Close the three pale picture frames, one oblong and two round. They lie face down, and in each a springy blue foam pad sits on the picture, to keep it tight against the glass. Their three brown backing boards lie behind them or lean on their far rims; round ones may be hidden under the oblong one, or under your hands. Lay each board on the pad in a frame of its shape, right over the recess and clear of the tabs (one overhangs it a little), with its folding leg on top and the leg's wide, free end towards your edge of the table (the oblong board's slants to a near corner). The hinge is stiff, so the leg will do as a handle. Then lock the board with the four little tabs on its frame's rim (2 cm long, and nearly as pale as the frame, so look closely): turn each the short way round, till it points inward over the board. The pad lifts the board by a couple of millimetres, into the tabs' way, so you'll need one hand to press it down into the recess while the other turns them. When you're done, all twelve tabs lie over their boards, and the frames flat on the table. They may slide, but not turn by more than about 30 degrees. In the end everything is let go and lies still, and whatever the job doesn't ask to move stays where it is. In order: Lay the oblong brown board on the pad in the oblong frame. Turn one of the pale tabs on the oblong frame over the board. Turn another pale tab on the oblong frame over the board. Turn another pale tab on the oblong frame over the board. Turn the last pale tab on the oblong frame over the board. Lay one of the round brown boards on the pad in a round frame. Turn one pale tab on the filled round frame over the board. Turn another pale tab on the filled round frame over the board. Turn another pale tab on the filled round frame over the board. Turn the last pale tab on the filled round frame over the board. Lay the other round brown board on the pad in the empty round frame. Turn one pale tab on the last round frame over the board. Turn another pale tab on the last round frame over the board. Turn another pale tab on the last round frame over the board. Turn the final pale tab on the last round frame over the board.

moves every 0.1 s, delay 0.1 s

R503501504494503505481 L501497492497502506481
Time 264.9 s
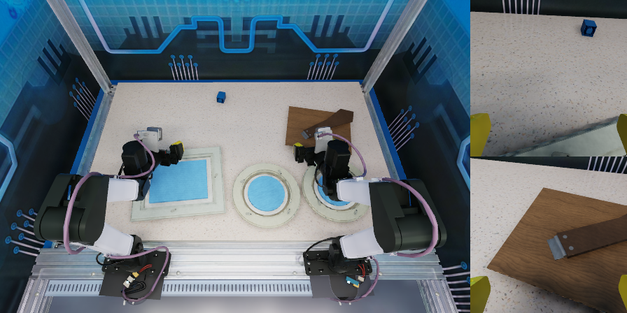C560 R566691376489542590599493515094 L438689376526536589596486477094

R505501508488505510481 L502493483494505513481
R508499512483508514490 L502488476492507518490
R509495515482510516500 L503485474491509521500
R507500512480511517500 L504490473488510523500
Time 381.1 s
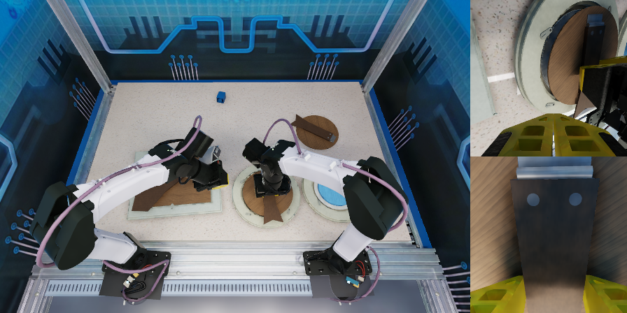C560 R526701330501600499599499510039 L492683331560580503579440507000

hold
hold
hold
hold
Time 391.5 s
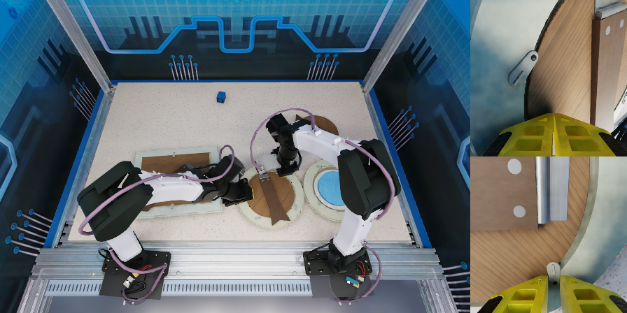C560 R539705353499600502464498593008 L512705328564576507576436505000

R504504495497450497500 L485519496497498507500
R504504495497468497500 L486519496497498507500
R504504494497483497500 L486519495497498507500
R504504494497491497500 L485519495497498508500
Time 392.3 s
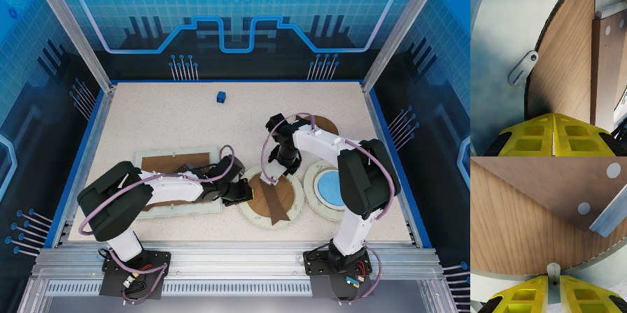C560 R539705353499600502423498563008 L512705328564576507576436505000

R504504494497500498500 L486519495497498507500
R503504494497500498500 L485519495497498508500
R503485494497500498520 L485519495497498508500
R504465494497500498520 L485519496497498508500
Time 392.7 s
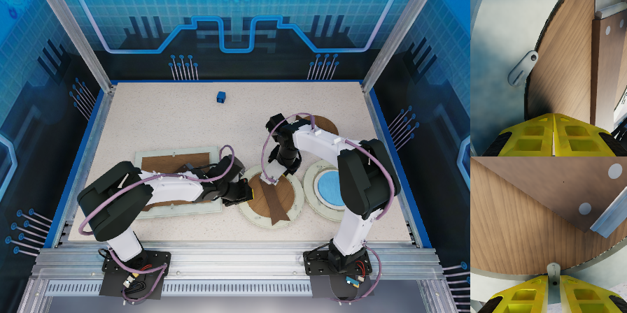C560 R539705353499600502422498563013 L512705328564576507576436505000

R507465480497499498511 L485519496497498507500
R509470469 L486519496497498507500
R510477463 L486519495497498508500
R511483457501498501500 L485519495497498508500
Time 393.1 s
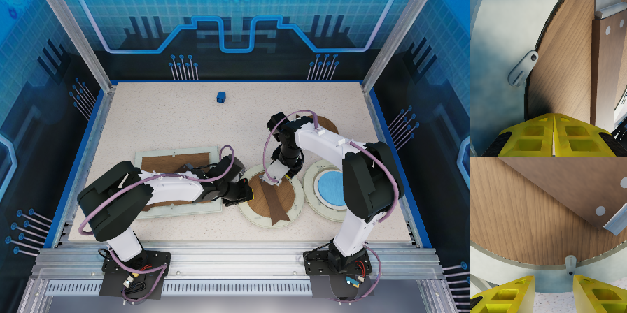C560 R542700346502600498421503562027 L512705328564576507576436505000

R509488459 L485519496497498508500
R510493456502498501500 L485519496497498507500
R505492472503500502500 L486519496497498507500
R504492474504501503500 L486519495497498507500
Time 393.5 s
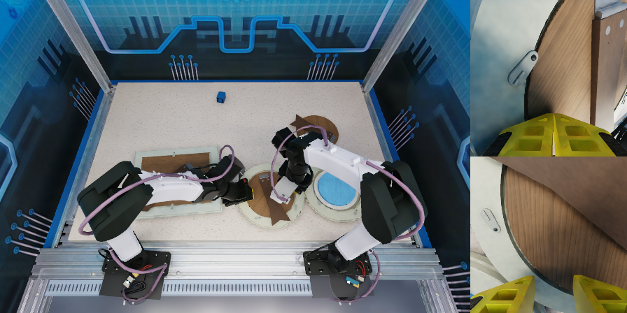C560 R546700332504600496418506557027 L512705328564576507576436505000

R504493474505501503500 L485519495497498508500
R505495470505501503500 L485519495497498508500
R503493476506501504500 L485519496497498508500
R500492488505503504500 L485519496497498507500
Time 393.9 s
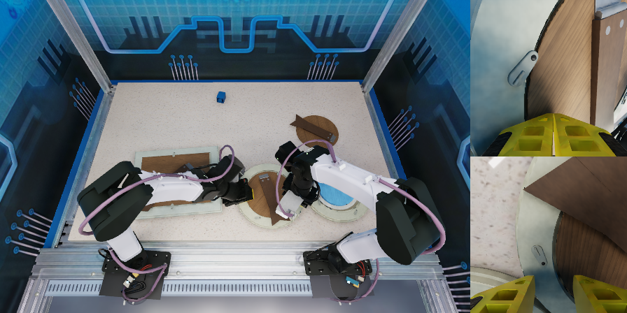C560 R549701322504600496417506556027 L512705328564576507576436505000

R498498496505503504500 L485519496497498507500
R496503501504503503500 L486519495497498507500
R496503502504503503500 L485519495497498508500
R493502505505503504500 L485519495497498508500
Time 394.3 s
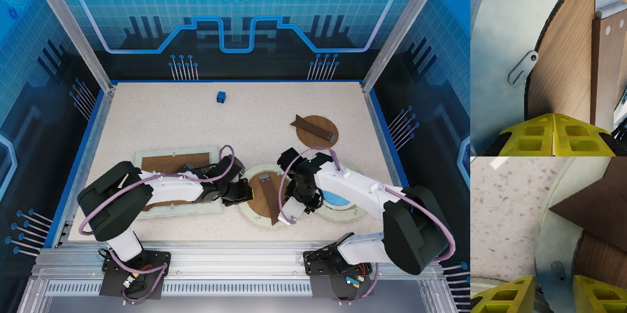C560 R550702319505600495417507556027 L512705328564576507576436505000

R493503507505503504500 L485519496497498508500
R494502506505502504500 L485519496497498507500
R494502506505502503500 L486519496497498507500
R494502505504502503500 L486519495497498508500
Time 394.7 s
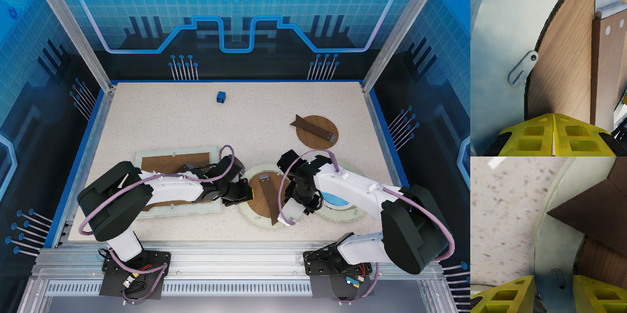C560 R550704319504600496417505556027 L512705328564576507576436505000

R494502505504502503500 L485519495497498508500
R494502505504503503500 L485519496497498508500
R494503505504503503500 L485519496497498507500
R494505505504503503500 L486519496497498507500
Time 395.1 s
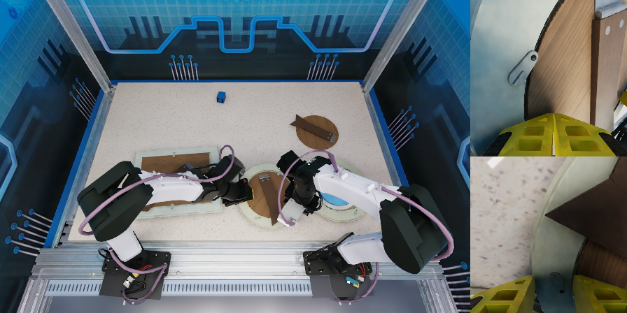C560 R549705320504600496417505556027 L512705328564576507576436505000

R494505505504502503500 L486519495497498507500
R494505505504502503500 L485519495497498508500
R495505504503503503500 L485519495497498508500
R495505504503503503500 L485519496497498508500
R495505504503502503500 L485519496497498507500
R495505504503502503500 L486519496497498507500
R495505504503502503500 L486519495497498507500
R495505504503502503500 L485519495497498508500
R495497504503502503500 L485519495497498508500
R495490504503502503500 L485519496497498508500
R495490506504502503500 L485519496497498507500
R496490507504503503500 L486519496497498507500
R496491507504503503500 L486519495497498508500
R496492507504502503500 L485519495497498508500
R495495507504502503500 L485519496497498508500
R495497507504502503500 L485519496497498507500
R495498507504502503500 L486519496497498507500
R496500507504502503500 L486519495497498508500
R496501507504502503500 L485519495497498508500
R496502507504502503500 L485519496497498508500
R495502507504502503500 L485519496497498507500
R495503507504502503500 L485519496497498507500
R495503507504502503500 L486519495497498508500
R496503507504503503500 L485519495497498508500
R496503507504503503500 L485519495497498508500
R496503507504502503500 L485519496497498507500
R496503506504502503500 L485519496497498507500
R496503506504502503500 L485519496497498508500
R496503506503502503500 L485519495497498508500
R496503506503502503500 L485519495497498508500
R495494506503502503500 L486519496497498507500
R494484506504502503500 L486519496497498507500
R494484507504502503500 L485519496497498508500
R494483507504502503500 L485519495497498508500
R495484506503502503500 L485519495497498508500
R496486504503502503500 L486519496497498507500
R497487504503502503500 L486519496497498507500
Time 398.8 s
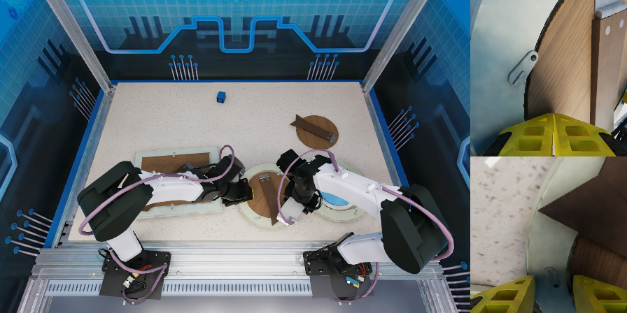C560 R549704321503600497417504556028 L512705328564576507576436505000

R497487504503502503500 L485519496497498508500
R497487504503502503500 L485519495497498508500
R497488503503502503500 L485519495497498508500
R497491502502502502500 L486519496497498507500
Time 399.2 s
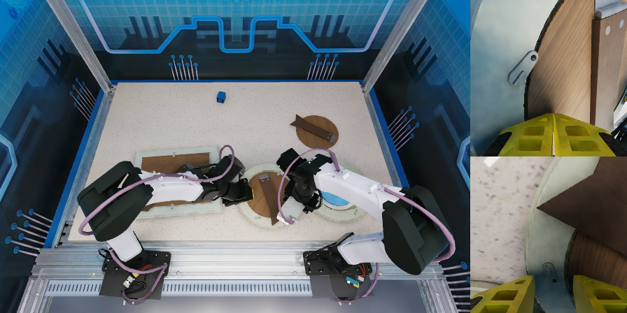C560 R549703321503600499417503556028 L512705328564576507576436505000

R498496500 L486519496497498507500
L485519496497498508500
L485519495497498508500
L485519495497498508500
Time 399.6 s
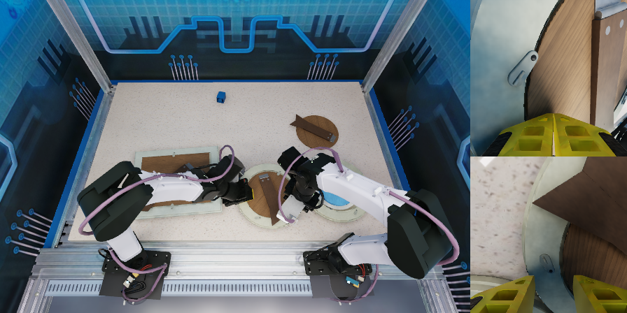C560 R548701321502600500418501558028 L512705328564576507576436505000

R501503500500499501495 L486519496497498507500
R502505499500498501495 L486519496497498507500
R502508499 L485519496497498508500
R502511499 L485519495497498508500
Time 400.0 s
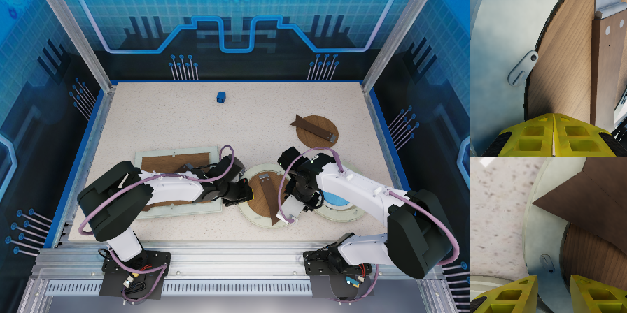C560 R548701321502600500418501558023 L512705328564576507576436505000

R502513499 L485519495497498508500
R501514499 L486519496497498507500
R499513501 L485519496497498507500
R499514502 L486519496497498508500
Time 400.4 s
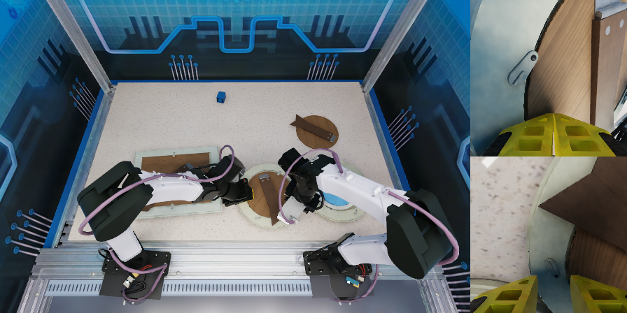C560 R549702321502600499418502558023 L512705328564576507576436505000

R499514502 L485519495497498508500
R499514501 L485519495497498508500
R499513501 L485519496497498507500
R500512501 L485519496497498507500
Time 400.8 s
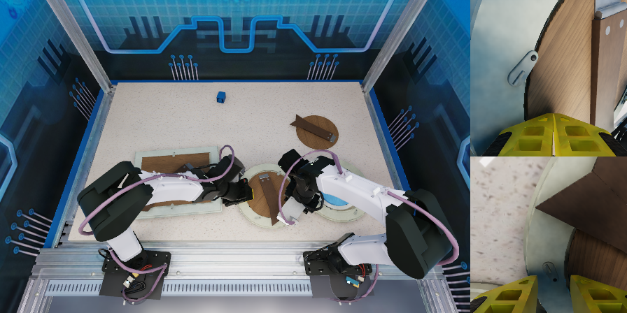C560 R549703321502600500418501558023 L512705328564576507576436505000

R500511500 L486519495497498508500
R500511500 L485519495497498508500
R500511500 L485519495497498508500
R500509500 L485519496497498507500
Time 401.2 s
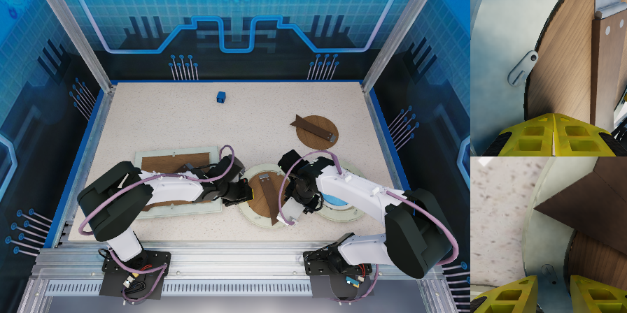C560 R549704321502600500418501557023 L512705328564576507576435505000

R499505501 L485519496497498507500
R499504501 L485519496497498508500
R499504501 L485519495497498508500
R499503502500499500485 L485519495497498508500
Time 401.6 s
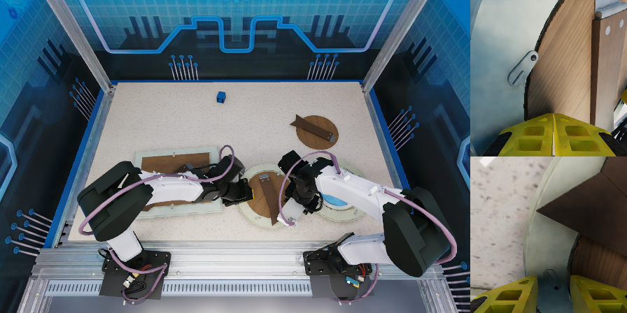C560 R549705321502600500418502557023 L512705328564576507576435505000

R499502503500499500485 L486519496497498507500
R498502503500522500493 L485519496497498507500
R501502502500545499500 L485519496497498508500
R500502503500564499500 L485519495497498508500
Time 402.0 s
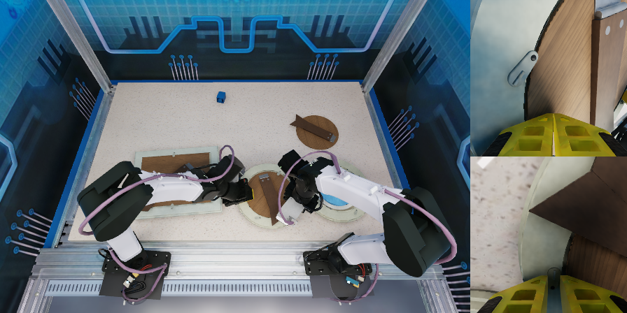C560 R548705321500600500422500563009 L512705328564576507576435505000

R500502503499575499500 L485519495497498508500
R501502503499580499500 L486519496497498507500
R501502502499583499500 L486519496497498507500
R500502502499585499500 L485519496497498508500
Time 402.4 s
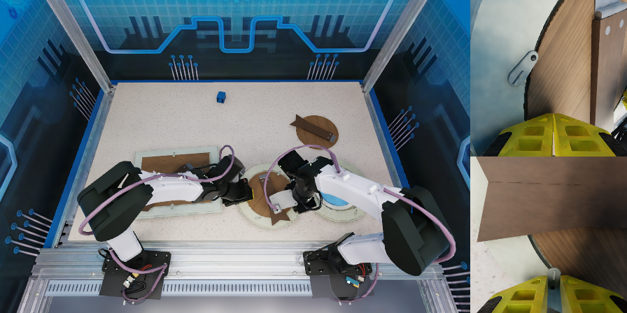C560 R548705322501600500477500597009 L512705328564576507576435505000

R500502502499585499500 L485519495497498508500
R500502501499563499500 L485519495497498508500
R500502501499540499500 L486519495497498508500
R500502500499522499500 L485519496497498507500
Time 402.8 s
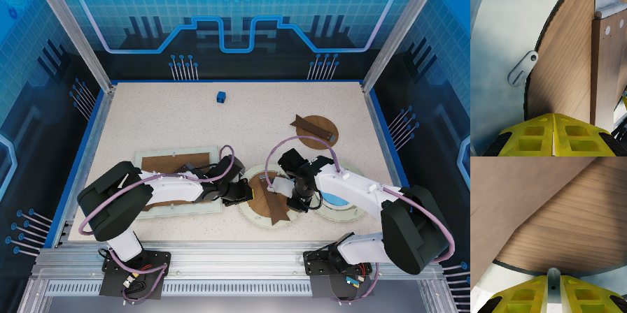C560 R549705322501600500548500588009 L512705328564576507576435505000

R500502500499512499500 L485519496497498507500
R500502500499507499500 L485519496497498508500
R500502500499505499500 L485519495497498508500
R500502500499504499500 L485519495497498508500
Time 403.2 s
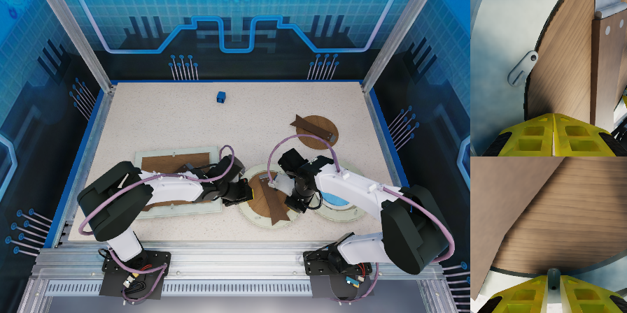C560 R548705322501600500554500584009 L512705328564576507576435505000

R500502500499504499500 L486519496497498507500
R500502500499503499520 L489509499499498505500
R500502500499503499520 L493500501500498503500
R501502502500503498511 L495486502501499501500
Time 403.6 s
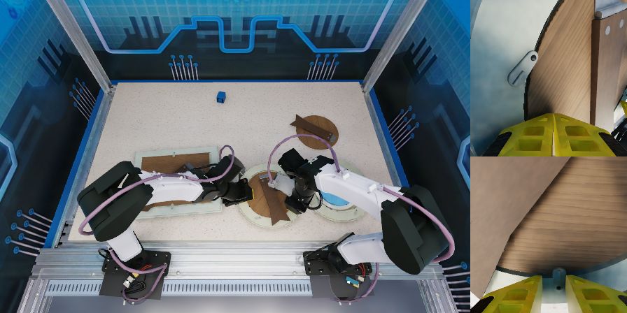C560 R548705321499600498555502583022 L512705328564576507576435505000

R502503504502502497500 L498471504502499499500
R503502504502502497500 L500461506503499498500
R503502504502502497500 L494456496507500499500
R503502504502501497500 L491451488512501499500
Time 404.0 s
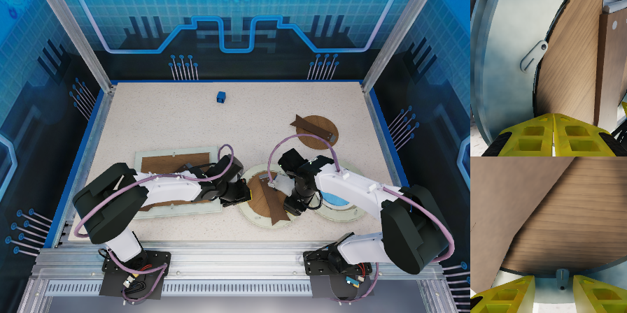C560 R548705321499600497556503583027 L509702327561579507579439507000

R503502504502501497500 L488453483514502500500
R502488505502502497500 L483463474515503503500
R501473505502502497500 L478475470515503507500
R500468505502502497500 L478482475514502508500
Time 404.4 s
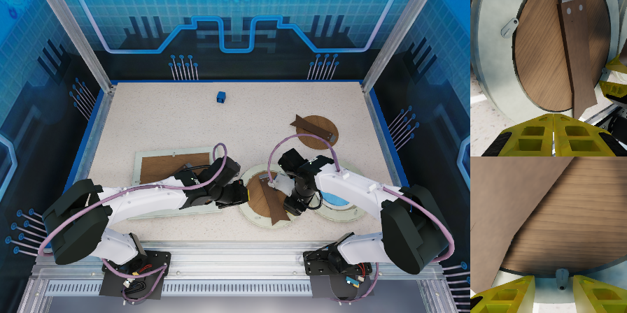C560 R548704321499600498557502582027 L506691321561578515579439498000

R487473509501507498500 L487484484515501507500
R476483510500511498500 L494486492516501507500
R468490511499514497500 L499489494516501507500
R463494513499517497500 L504488497516501507500
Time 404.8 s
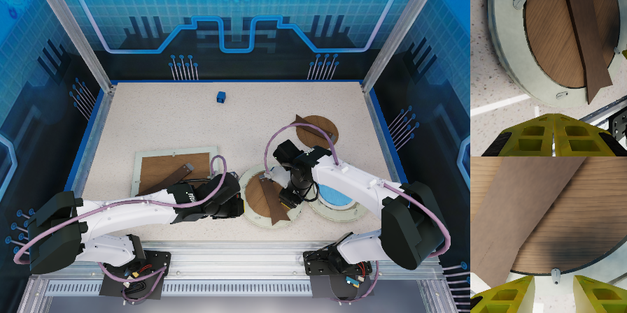C560 R541699326499600498562502578027 L503690313552582523585450488000

R462494514500519498500 L509486501517501506500
R460494516501520498500 L514484504518501505500
R473494510501515498500 L513483507514501502500
R473494510501515498500 L516483508514501502500
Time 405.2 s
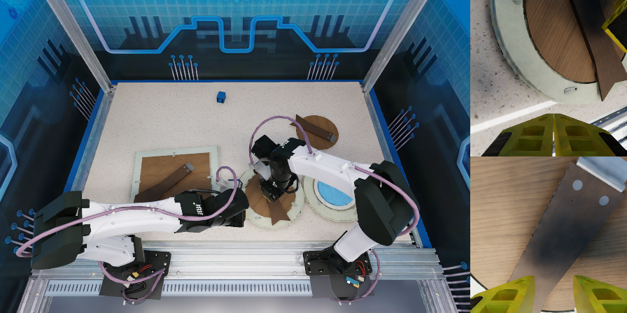C560 R529699330500600498572502569027 L504691311545583531589459480000

R470494511501516498500 L518484508514501504500
R461494516502518499500 L523485505516502505500
R472495510501514498500 L518484505513502503500
R474495509501514498500 L517485508513501503500
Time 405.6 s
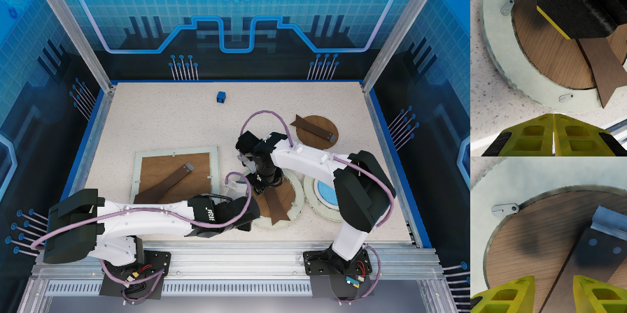C560 R517700336499600498582502557027 L508692311540583540591469474000

R471494510500515497500 L520486510513501504500
R462495514500517498500 L526488509514502505500
R473496508500513497500 L520487506512502503500
R489496500500525497500 L525490512512502503500
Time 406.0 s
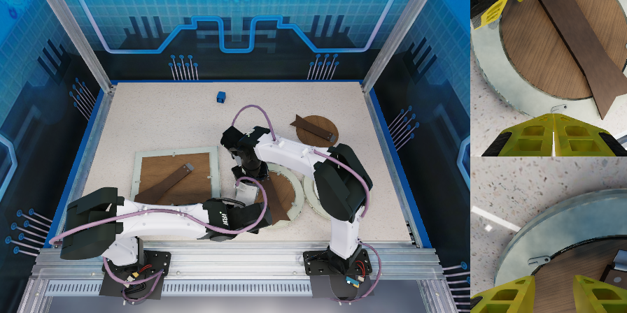C560 R508700340498600499589502546027 L512693312535581547593477471000

R501494495499538497500 L532493518513502504500
R502493495499538497500 L535494518512502504500
R502493496500540497500 L537496519512502503500
R501493496500541497500 L539494521512502503500
